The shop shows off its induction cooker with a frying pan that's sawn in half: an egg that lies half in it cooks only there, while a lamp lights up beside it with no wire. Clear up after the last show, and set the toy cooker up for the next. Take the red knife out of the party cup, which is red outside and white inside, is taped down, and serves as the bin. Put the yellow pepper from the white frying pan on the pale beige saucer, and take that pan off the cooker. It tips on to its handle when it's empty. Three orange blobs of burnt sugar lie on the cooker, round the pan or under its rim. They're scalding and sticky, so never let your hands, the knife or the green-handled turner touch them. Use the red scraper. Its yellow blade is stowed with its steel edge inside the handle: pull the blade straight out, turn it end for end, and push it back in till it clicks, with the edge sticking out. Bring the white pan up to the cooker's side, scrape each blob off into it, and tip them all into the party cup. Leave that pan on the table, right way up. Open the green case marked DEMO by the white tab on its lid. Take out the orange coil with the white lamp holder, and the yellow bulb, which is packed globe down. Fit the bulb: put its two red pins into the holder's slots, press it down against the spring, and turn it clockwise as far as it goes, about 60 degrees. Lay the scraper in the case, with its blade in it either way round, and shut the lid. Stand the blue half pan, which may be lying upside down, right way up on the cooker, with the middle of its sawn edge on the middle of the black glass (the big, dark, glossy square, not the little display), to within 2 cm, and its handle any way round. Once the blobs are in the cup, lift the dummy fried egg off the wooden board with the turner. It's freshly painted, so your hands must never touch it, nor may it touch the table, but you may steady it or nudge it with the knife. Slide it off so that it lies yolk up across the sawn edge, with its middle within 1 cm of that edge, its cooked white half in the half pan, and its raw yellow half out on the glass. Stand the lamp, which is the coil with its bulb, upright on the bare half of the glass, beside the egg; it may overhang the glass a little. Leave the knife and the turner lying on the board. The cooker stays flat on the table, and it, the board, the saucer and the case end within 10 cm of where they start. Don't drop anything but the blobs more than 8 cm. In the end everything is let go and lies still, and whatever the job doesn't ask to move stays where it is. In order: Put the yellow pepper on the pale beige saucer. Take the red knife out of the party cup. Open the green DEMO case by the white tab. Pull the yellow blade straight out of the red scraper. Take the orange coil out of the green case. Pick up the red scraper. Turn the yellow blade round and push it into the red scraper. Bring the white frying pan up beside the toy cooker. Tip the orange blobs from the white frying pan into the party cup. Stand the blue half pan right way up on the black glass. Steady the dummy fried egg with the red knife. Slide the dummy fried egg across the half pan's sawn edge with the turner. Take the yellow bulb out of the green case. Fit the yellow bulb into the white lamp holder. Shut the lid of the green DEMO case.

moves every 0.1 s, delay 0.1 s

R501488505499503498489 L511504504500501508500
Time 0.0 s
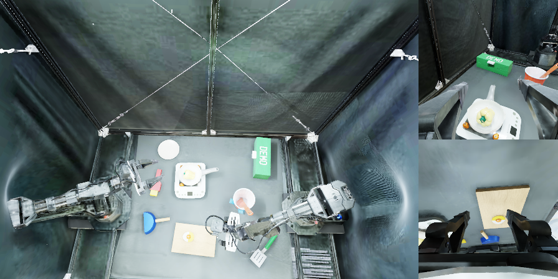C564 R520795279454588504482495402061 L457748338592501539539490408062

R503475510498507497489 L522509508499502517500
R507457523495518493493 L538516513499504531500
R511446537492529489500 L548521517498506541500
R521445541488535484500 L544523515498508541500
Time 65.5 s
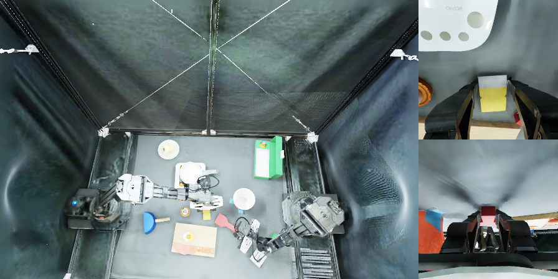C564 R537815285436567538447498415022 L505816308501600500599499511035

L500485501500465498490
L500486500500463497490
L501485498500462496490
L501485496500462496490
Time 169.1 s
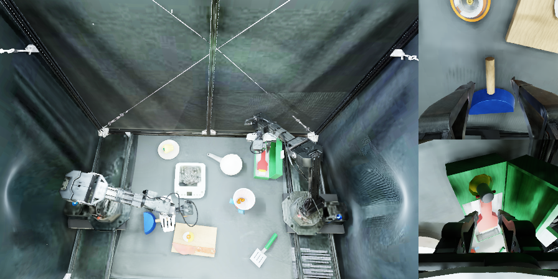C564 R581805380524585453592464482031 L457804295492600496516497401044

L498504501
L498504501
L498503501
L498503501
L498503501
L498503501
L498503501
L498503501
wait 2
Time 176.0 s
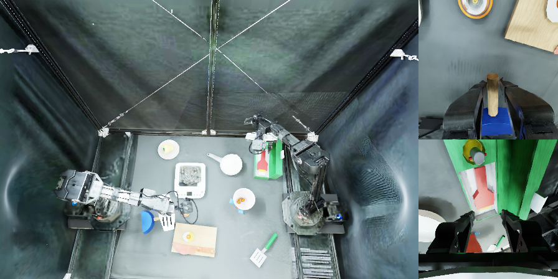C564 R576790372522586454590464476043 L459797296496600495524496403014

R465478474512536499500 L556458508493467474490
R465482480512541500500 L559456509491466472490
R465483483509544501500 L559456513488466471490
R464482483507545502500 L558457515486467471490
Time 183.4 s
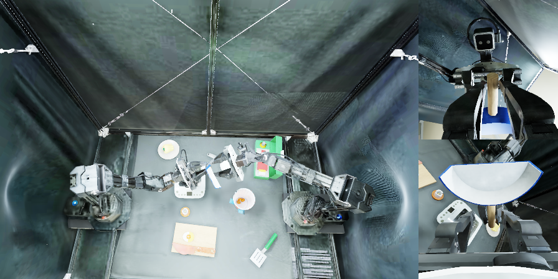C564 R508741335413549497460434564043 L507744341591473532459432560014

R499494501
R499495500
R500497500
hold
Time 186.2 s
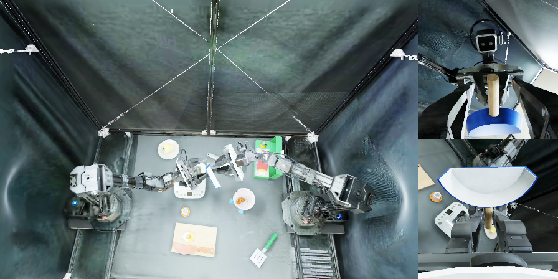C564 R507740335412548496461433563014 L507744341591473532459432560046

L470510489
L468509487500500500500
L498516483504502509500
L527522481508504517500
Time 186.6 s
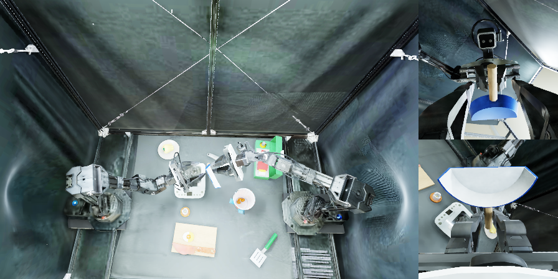C564 R507740335412548496461433564013 L500748338592475531461429559046

L549529475512507523500
L558532471514509526500
R508495501 L558535464517511528500
R517491502 L555536461519513529500
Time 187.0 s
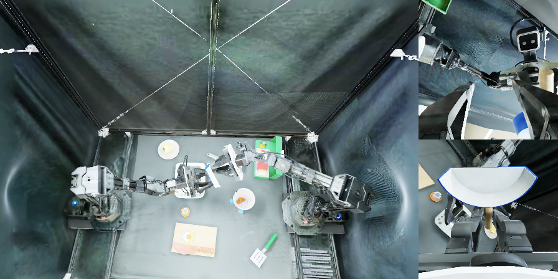C564 R507740335412548496460433563013 L515758330597497522486414549046

R513491504505497498490 L551536454521516529500
R506498506509494496490 L546537451522518530500
R485510508519486492490 L537533450522520528500
R469521513527480489490 L529529451522521526500
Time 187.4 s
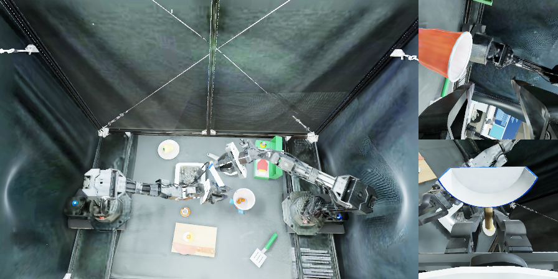C564 R509738336414551495455429555013 L533772315595529507527407524046

R460530515531477487490 L521528448524525527500
R457534513533475487490 L516528442527529529500
R457538514533474486490 L506525442526531528500
R458541514533474486490 L498519445523532526500
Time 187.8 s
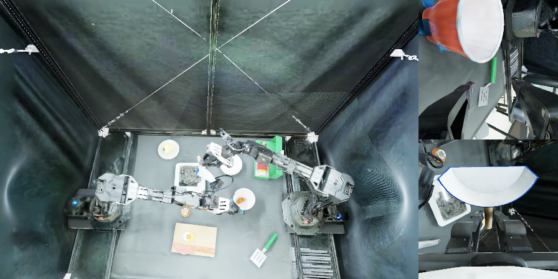C564 R496749344425566496434426511013 L540784297579561493559421481046

R460542516533474486490 L489513452521532525500
R461544517533474486490 L483508456520532524500
R463545517532473486490 L476502459519533523500
R464546518532473485490 L472498460519534523500
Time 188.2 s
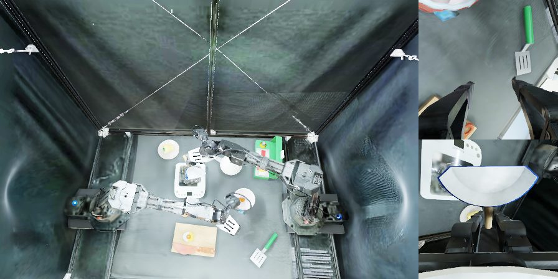C564 R482766351439579503426445461013 L535792281551585487563453438046

R467546519532474485490 L466493464517535523500
R469546518532475485490 L462489467516535523500
R475542514527479488490 L458483473514535523500
R480538510521484491490 L454479476513535523500
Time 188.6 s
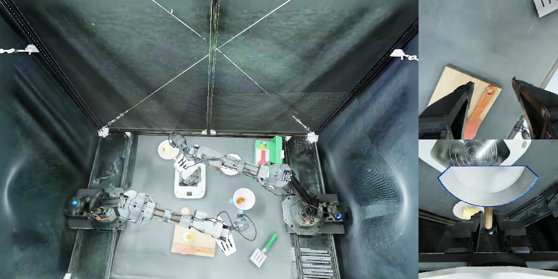C564 R471785358453587517437481424013 L523792268517598491537485408046

R487528505513491495490 L456482481510532522500
R492520503507495498490 L459490484508528520500
R495505500504498501490 L472509490505519513500
R496496499502499502490 L483525494503511507500
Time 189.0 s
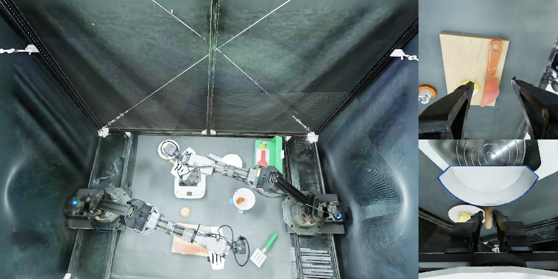C564 R467799360459588524446498416013 L508790262489599502500502400046

R497490497 L493532498502504503500
R498491496 L496532500
R498492496 L498519501
R498491496 L498506500
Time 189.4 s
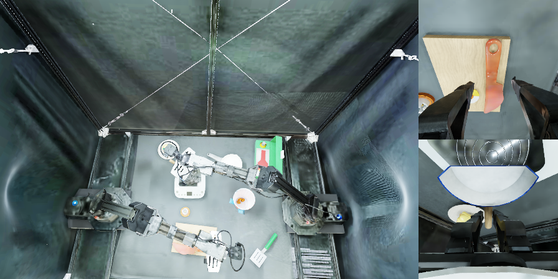C564 R467799361458587525446499416013 L505801261485599505493504400046

R498491496 L498499500
R498490496 L498497500
R498490496 L498496500
R498490496 L498496500
R498490496 L498496500
R498490496 L498496500
R499491497 L498496500
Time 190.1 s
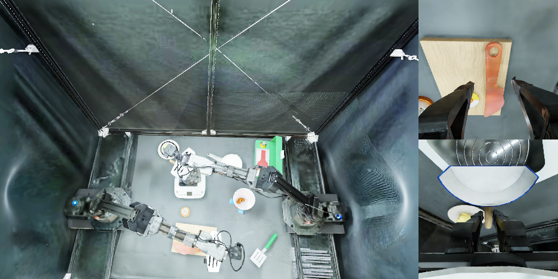C564 R467800361458587525446499416013 L505803261485599505493504400046

R499491498 L498497500
R499490499 L499496500
R499490500 L500496499
R499490500 L500495499
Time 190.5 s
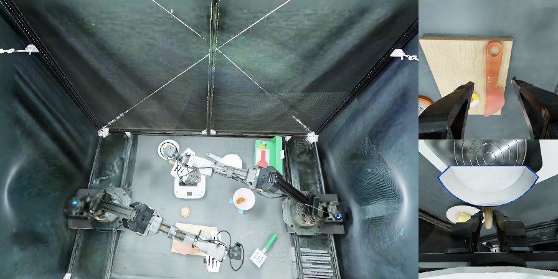C564 R467800360458587525447499415013 L505803261484599505493504400046

R499490500 L500495499
R499499500 L500504498500500499494
R498507499 L499513498500500499494
R499507499 L499512498
R500510500 L499513498
R500512499 L500514499
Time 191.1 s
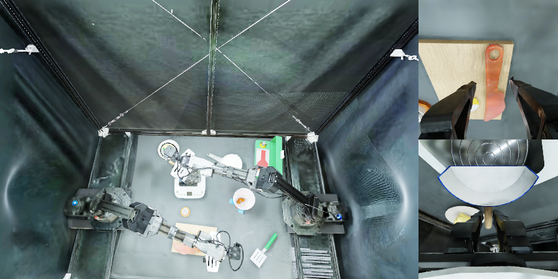C564 R466801360457586525447498415013 L505806261485599505493504400041

R501512499 L499512499
R501511499 L499511499
R502509499 L499510499
R502508500 L499509499
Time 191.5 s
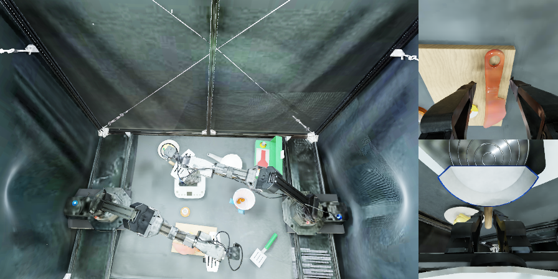C564 R466802360456586526447498415013 L505810261485599505492504400041

R502508500 L499509499
R502508499 L500509498
R502508499 L500510499
R502508499 L500507499
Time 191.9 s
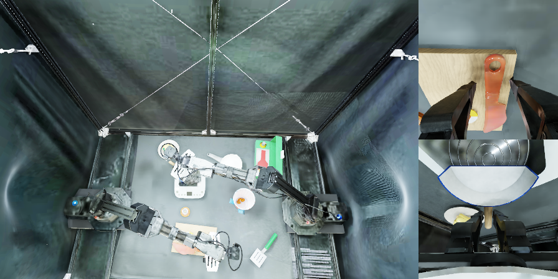C564 R466802360456586526447498415013 L505812261485599505492504400041

R501508499 L499506499
R501508499 L499505499
R502507500 L500504499
R501505499 L500505499
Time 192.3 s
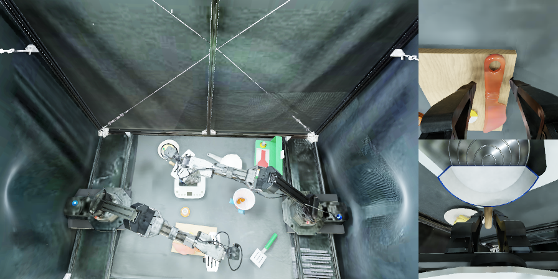C564 R466803360456586526447498415013 L505812261485599505492504400041

R501505499 L499505499
R501504500 L499505499
R501504499 L499505499
R501504500 L500504499
R500504499 L500504499
R500504500 L499505499
R500503499 L499505499
R501503500 L499505499
R501503500 L500504499
R500503500 L500504499
R501504500 L500505499
R501503500 L499505499
R501503500 L500505499
R501504500 L500505499
R500503500 L499505499
R501503500 L499505499
R501503500 L500505499
R501504500 L500505499
R501504500 L499505499
R501504500 L500505499
R501504500500500499531 L500500499501500500460
R501504500500500499531 L500496499501500500460
R501503500500500500525 L500496502501499500474
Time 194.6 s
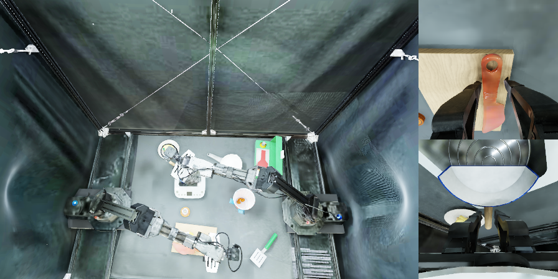C564 R466803360456586526447498415028 L504812260485599506492504400025

R500502500500500500507 L502497501500499500479
R501493500 L503497501500499499479
R501482500 L503497501500499499479
R500470501 L504497501
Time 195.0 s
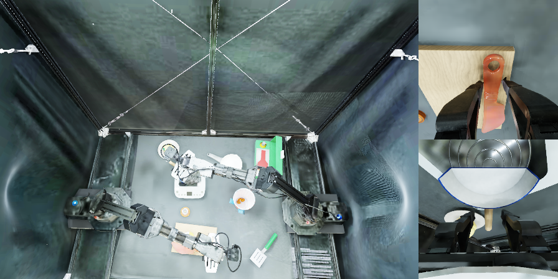C564 R467804360458587525447499415043 L503812260484598507492505400022

R498456501 L504497500
R500447481500495502500 L504497500
R503444461500490502500 L503498501
R509451440500484501500 L504497500
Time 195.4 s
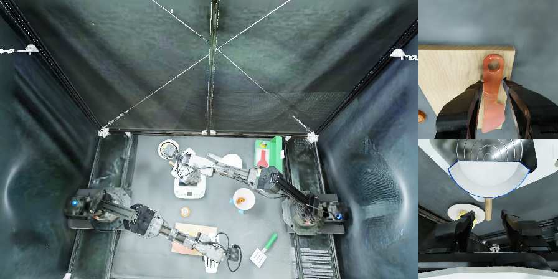C564 R468795357458588524449499414043 L503812261484598507491505401022

R514463428500481499500 L504497500
R521471428499481499500 L503498501
R526475431499482499500 L503498501
R533477435499482499500 L504497500
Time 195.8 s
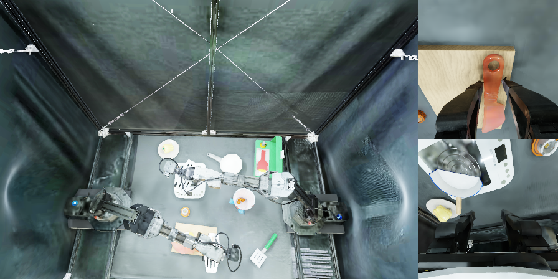C564 R473784333456589514468500405043 L503812261484598507491505401022

R537479437500482499500 L504497500
R541483438500481499500 L503498501
R545486439499481499500 L503498501
R549489444499482499500 L504497500
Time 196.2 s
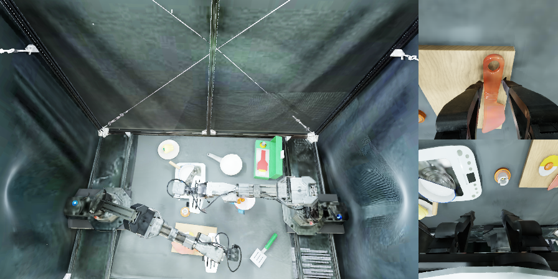C564 R486778311456590504491500400043 L503812261484598507491505401022

R553492447499482499500 L504497500
R557497450500482498500 L504497500
R560500453500482498500 L503498501
R563504457499482498500 L503498501
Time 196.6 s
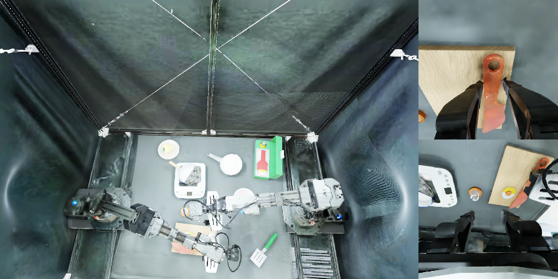C564 R504776293457590495513500401043 L503812261484598507492505400022

R565507461499482498500 L503498501
R567511466499482498500 L503498501
R569515469500482498500 L503498501
R570518474500482497500 L503498500
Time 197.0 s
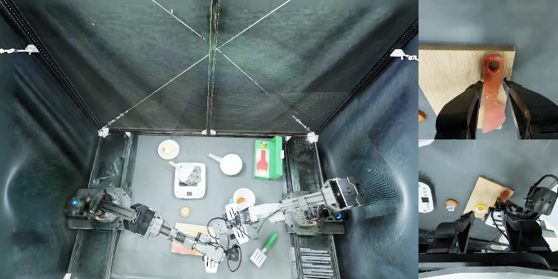C564 R526777279460591485535500406043 L503812261484598507492505400022

R571522478500482497500 L503497500
R571525484500482497500 L502498501
R572528487500482497500 L502499501
R571532492500483497500 L502499501
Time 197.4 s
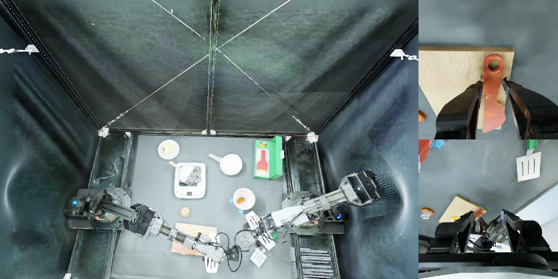C564 R551782272465591477555500416043 L504812260484599506492505400022

R571536496501483496500
R561540500501485496500
R551543502501487496500
R533541502501492496500
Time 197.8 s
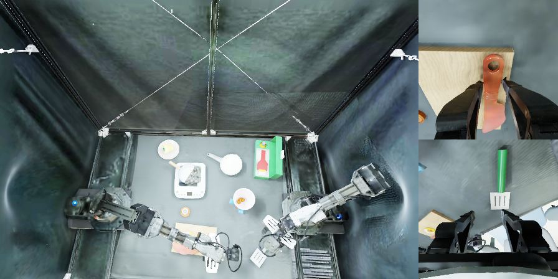C564 R572792270470591471571500429043 L504812260485599506492505400022

R521538501501496496500
R511526501501499497500
R507516501501500496500
R506510502501500496500
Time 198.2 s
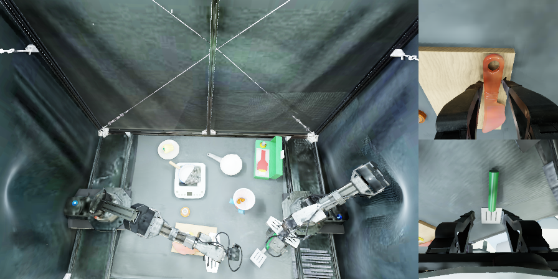C564 R578801270471590469574500433043 L504812261485599506492505400022

R506509502502500496500
R506509502502500496500
R505508502502500496500
R505508502501500496500
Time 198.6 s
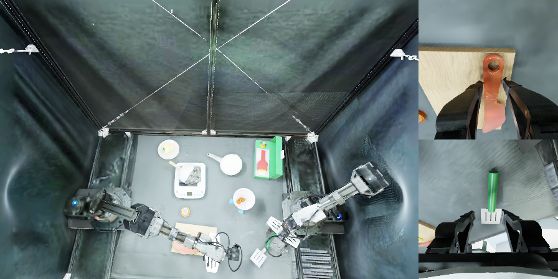C564 R578801270471590469574501433043 L504812261484599506492505400022

R505508502501500496500
R506508502502500496500
R505508503502501496500
R504508502502501496500
